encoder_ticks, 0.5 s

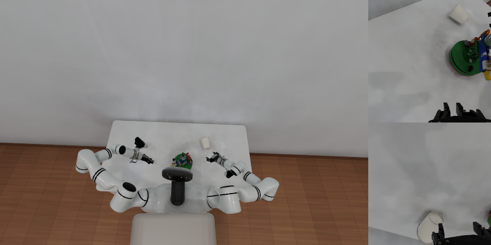R joints 12 71 -138 -97 48 20 189, 365 -234 101, 54 35 -77, -60 80 -6, 61. L joints -43 -52 158 95 -118 -32 28, 304 202 153, 11 -44 -89, -69 -68 25, 17. Camera -149 -22 1473, 50 0 -86, 1 -100 1
2186,2853,482,942,2599,2279,4196,61,1555,1458,3843,3129,704,1679,2364,17

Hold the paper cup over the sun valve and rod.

2018,3149,646,1048,2324,2243,4218,62,1557,1453,3839,3121,695,1665,2370,17
